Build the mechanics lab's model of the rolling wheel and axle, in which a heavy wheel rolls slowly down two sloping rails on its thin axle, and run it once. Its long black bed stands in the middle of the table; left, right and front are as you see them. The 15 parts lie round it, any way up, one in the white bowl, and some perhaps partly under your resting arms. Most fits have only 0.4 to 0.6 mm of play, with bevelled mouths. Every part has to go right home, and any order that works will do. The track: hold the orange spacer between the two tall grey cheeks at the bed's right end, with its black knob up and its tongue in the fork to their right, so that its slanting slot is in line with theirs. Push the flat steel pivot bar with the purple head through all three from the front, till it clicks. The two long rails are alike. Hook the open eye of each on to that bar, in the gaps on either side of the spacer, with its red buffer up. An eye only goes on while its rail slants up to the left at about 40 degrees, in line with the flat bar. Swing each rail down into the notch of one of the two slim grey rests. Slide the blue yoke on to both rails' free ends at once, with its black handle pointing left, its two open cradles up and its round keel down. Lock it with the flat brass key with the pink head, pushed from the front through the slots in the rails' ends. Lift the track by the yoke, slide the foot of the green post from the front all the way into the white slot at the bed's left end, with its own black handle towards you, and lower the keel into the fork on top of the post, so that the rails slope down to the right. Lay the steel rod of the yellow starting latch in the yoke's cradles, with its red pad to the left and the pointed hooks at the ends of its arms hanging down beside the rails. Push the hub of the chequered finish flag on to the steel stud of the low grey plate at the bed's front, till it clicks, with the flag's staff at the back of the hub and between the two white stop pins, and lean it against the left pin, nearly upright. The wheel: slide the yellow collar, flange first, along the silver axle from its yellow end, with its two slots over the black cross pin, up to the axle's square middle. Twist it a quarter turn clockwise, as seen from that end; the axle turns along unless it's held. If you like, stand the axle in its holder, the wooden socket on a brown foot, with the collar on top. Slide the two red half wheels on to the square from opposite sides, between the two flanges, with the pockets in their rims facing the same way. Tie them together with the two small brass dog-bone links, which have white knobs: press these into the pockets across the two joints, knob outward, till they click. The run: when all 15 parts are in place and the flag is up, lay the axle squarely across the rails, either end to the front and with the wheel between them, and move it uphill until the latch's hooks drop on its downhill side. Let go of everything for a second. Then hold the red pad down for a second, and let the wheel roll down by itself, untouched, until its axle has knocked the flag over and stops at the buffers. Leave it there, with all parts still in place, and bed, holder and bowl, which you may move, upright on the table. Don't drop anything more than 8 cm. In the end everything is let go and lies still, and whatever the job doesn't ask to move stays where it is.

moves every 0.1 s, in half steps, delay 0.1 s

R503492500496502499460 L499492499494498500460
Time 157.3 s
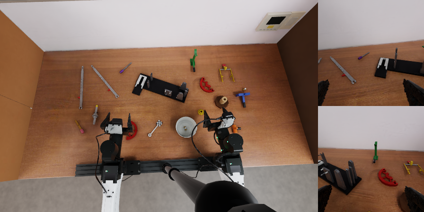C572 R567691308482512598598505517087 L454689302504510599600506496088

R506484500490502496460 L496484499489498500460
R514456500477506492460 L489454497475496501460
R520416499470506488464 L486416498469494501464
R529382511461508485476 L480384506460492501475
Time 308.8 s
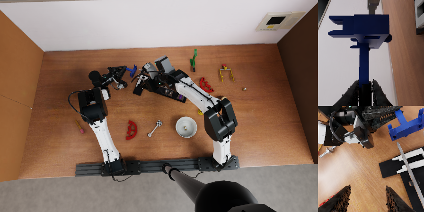C572 R480699344427567515553541574040 L454713379578501562499600500013

L513506493
L510504493
L508502494
L508502497
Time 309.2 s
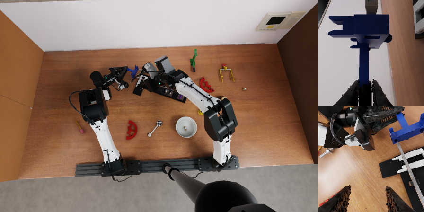C572 R480699344427567515553541574040 L455714378578501562499600499013

L506502497
L506504497
L504504496
L504502496
L506504497
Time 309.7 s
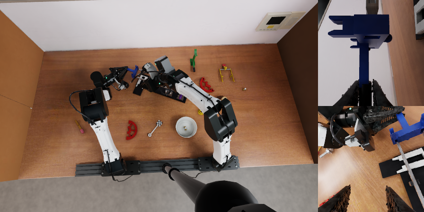C572 R480699344427567515553541574040 L456714378578501562499600500013

hold
hold
hold
hold
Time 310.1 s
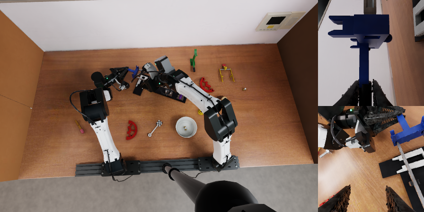C572 R480699344427567515553541574040 L456714378578501563499600500013

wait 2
L501500499
L506500497501498499490
L507498496
L508502497
L510502498
L510500498
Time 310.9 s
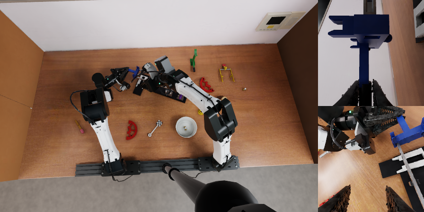C572 R480699344427567515553541574040 L457714377577500563499600502013

L510502495
L510502495
L508502497
L506502497
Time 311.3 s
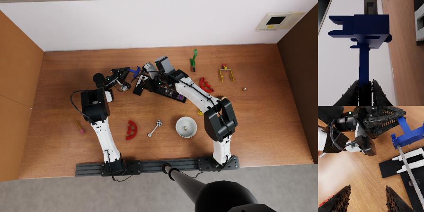C572 R480699344427567515553541574040 L458714377577500564499600502013

L504502498
hold
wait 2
L504502498
L507500498
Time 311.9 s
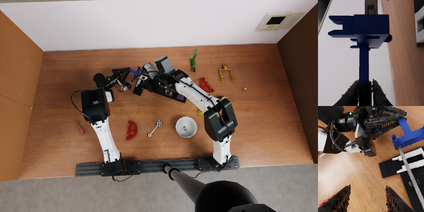C572 R480699344427567515553541574040 L459714377577500563499600501013

L513500495
L517500494
L520500494
L517500494
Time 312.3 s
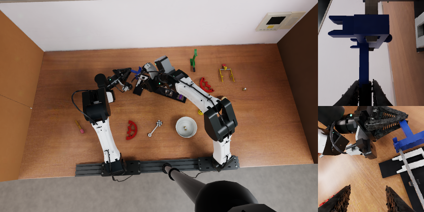C572 R480699344427567515553541574040 L461714376577500563500600501013

L511500497
L510500495
L511500497
L511500497
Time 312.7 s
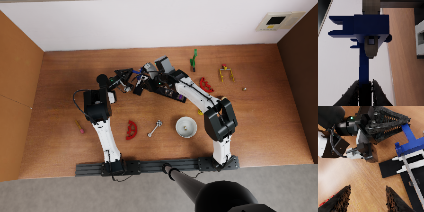C572 R480699344427567515553541574040 L463714375577500563500600501013

L511500497
L507500498
L506500497
L507500498
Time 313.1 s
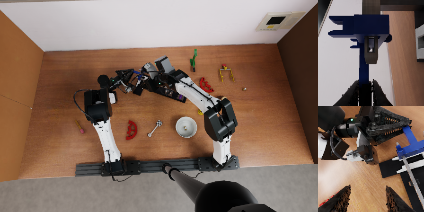C572 R480699344427567515553541574040 L464714375577500564500600500013

L507500498
L507500498
L507500498
L506500497
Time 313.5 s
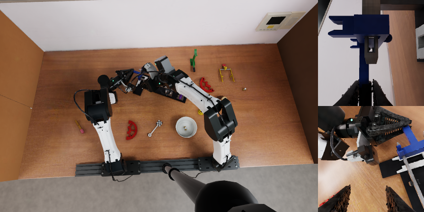C572 R480699344427567515553541574040 L464714375577500564500600500013

L504500498
L504500498
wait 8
L503500500501502501528
L503500500501502501528
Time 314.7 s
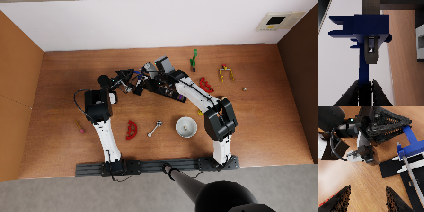C572 R480699344427567515553541574040 L465714375577500564500600500019

L500500500501500501520
L486500503
L480500503
L486500503
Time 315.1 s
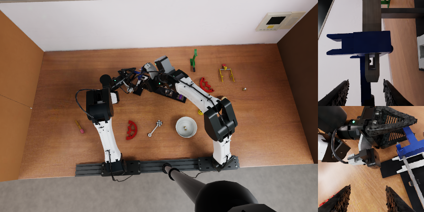C572 R480699344427567515553541574040 L468714374578500562500600501039

L486500503
L486500503
L489502503
L493500502
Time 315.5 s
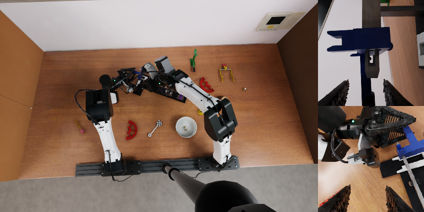C572 R480699344427567515553541574040 L466714374578500563499600501039

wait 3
L490502496
L481502491
L465502478
L458502466
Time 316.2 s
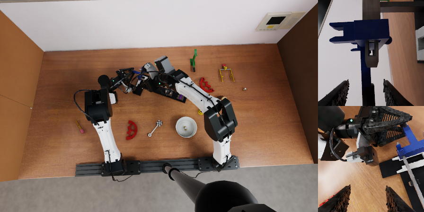C572 R480699344427567515553541574040 L463714374576500565499600501039

L441494469488492492500
L429486476476486485500
L402474487458468471500
L382468493444454460500
